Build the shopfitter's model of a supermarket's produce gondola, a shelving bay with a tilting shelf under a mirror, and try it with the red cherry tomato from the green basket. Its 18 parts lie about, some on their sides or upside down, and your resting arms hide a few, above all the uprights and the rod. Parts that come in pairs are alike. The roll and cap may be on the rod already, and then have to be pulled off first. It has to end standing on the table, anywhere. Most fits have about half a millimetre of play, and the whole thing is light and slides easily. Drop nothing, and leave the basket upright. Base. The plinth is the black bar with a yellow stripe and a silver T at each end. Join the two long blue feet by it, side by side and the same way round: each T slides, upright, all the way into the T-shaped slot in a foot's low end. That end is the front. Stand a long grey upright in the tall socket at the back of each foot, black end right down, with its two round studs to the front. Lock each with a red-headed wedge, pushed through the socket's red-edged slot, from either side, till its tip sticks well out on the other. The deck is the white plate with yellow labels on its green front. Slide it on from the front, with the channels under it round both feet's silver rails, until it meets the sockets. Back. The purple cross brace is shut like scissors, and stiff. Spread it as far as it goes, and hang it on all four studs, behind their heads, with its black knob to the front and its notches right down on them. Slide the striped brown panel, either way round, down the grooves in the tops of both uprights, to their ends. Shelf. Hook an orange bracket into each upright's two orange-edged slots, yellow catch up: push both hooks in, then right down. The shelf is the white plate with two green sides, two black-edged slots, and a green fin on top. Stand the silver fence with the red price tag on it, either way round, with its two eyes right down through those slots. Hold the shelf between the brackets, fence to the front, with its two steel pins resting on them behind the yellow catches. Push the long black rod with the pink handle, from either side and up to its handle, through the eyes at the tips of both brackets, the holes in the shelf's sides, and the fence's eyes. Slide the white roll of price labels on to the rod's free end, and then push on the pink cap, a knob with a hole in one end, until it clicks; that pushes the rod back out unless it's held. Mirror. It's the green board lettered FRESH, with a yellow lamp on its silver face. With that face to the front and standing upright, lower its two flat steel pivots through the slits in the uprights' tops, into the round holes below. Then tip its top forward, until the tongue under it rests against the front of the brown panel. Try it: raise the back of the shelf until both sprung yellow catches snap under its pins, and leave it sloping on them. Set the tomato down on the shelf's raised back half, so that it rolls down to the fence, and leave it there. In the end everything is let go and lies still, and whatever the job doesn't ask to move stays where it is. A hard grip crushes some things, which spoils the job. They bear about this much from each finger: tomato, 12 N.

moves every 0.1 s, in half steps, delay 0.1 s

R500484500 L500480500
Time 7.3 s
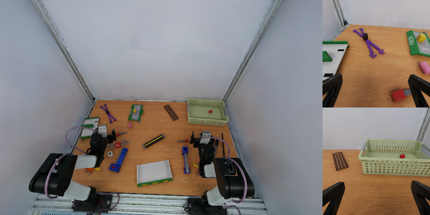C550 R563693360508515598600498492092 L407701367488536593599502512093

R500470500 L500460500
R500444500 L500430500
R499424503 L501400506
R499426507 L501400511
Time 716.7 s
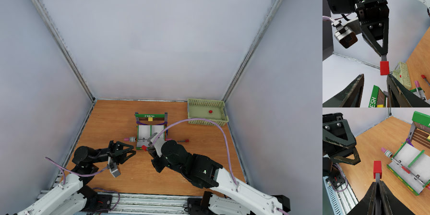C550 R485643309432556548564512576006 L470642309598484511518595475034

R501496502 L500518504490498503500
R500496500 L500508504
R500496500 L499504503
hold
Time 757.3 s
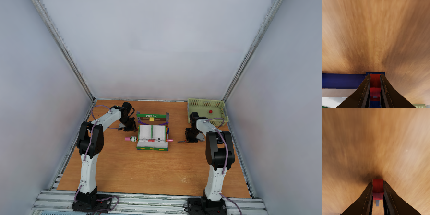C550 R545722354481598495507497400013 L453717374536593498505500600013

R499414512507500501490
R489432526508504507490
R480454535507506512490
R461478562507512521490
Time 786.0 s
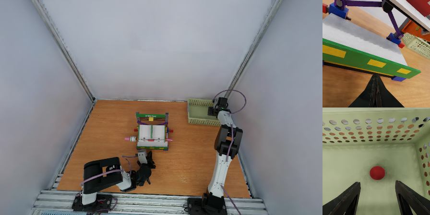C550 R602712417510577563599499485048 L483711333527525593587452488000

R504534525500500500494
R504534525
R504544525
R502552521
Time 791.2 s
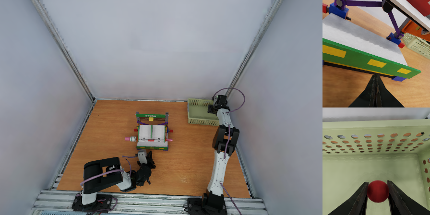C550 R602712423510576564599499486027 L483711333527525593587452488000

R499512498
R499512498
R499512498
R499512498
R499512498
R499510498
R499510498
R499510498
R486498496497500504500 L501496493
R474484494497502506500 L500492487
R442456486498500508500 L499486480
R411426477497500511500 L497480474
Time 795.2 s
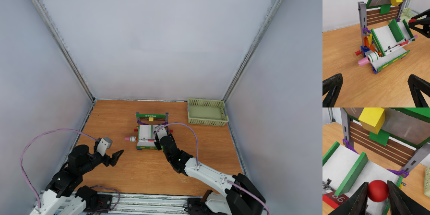C550 R496672350469535588588477540027 L441667324556544571580495440092

R502514512 L516494487508520502500
R504516512 L511496492504512500500
R504518512 L506498494503508501500
R506520511500504496500 L504498495502506499500
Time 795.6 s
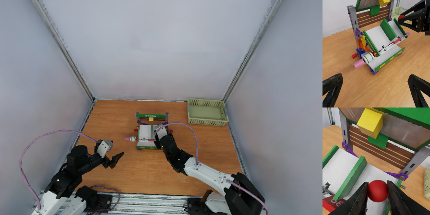C550 R496671351469533589589477540027 L443667322561542567574499433092

R505520509499504494500 L503498496
R505514504 L502498499
R505508502
R504504500
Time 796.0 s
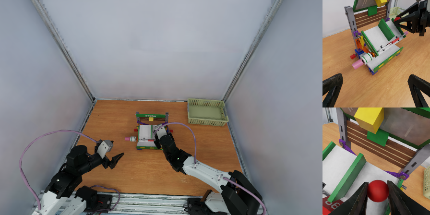C550 R496673352471534589589475539027 L443667321563542566573500431092

R504504498
R502504499
hold
hold
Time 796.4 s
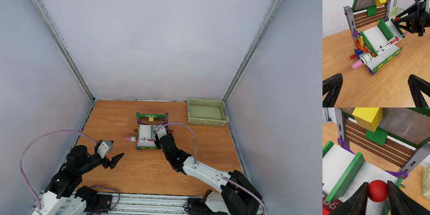C550 R497674352471534589589475538027 L443667321563542566573500431092

hold
R498506508
R493514517
R490516524
R488514524
R485500522503496505500
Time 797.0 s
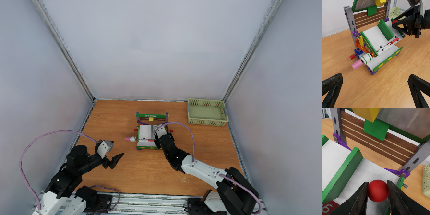C550 R497678354474537589589473537027 L443667321563542566573500431092

R483488516504496507500
R481484515504494507500
R479486516504494507500
R478486519504494507500
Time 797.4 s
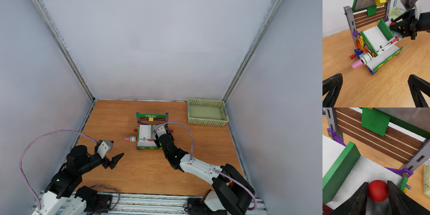C550 R497680356474537589589473537027 L443667321563542566573500431092

R479486520504494507500
R482486517503494505500
R482488512500494504500
R484488508
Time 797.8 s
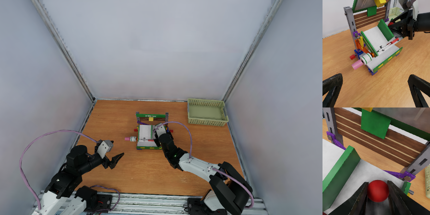C550 R496680358473534590590475537027 L443667321563541566573500431092

R486490508
R486490508
R486488508
R488490507
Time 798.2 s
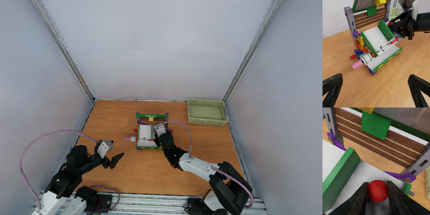C550 R496679358472534590589475537027 L443667322563541566573500431092

R490492503
R495494498
R497496499
R499496498
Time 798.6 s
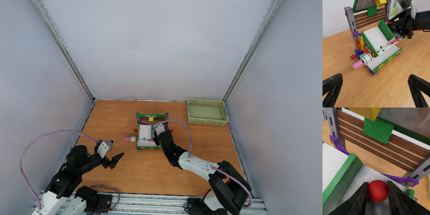C550 R494679359471535589589476539027 L443667322562541566573500431092

R499494498
R500494500
R500494500
R500494500
R500494500
R500494500
R501494502
R501494502
R501496502502502499518
R500498500502502499518
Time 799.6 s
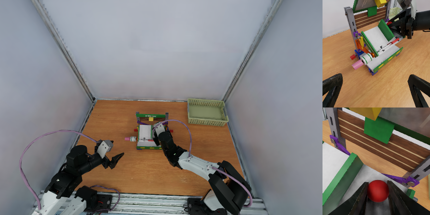C550 R494679359471535589589476539030 L443667322562541566573500431092

R502500499500500500512
hold
hold
hold
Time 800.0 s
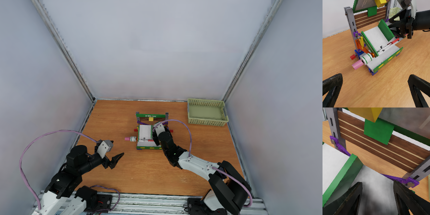C550 R494679359470535589589476539044 L443667322562541566573500431092

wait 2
R506496486
R510490472
R517484452
R524488435
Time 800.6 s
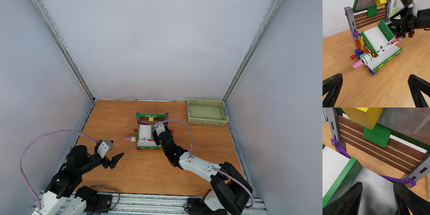C550 R495675358470533589589476539044 L443667322562541566573500431092

R526506429494502494500
R528522433491502491500
R535530454486502491500
R542536468485500492500
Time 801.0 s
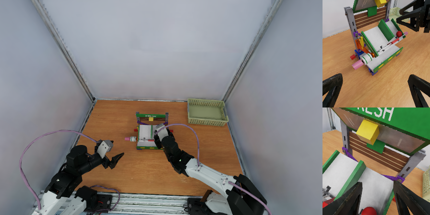C550 R497668350468529590589477539044 L443667322562541566573500431092

R563530469479492495540
R580526459476486497540
R601524430470476503534
R603524400467464506509
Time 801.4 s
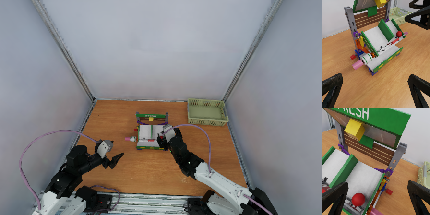C550 R507664346467531589590481540085 L443667322562541566573500431092

R583542372463458506505
R562562358461452507500
R524580371459454504500
R502590394461460503500
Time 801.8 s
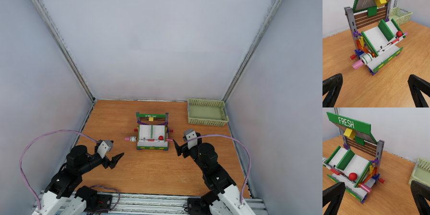C550 R527656329453529584586491551091 L443667322562541566573500431092

R484588432463468499500
R479580457470476495500
R483564477478484496500
R489554488482490496500
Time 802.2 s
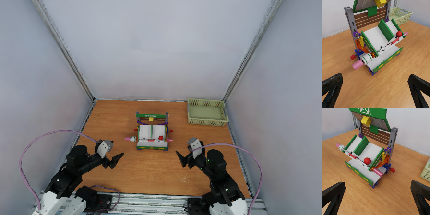C550 R526661322445536575580497560091 L443667322562541566573500431092

R491548491485492497500
R494546492486494496500
R495540496488496495500
R496526497492498498500
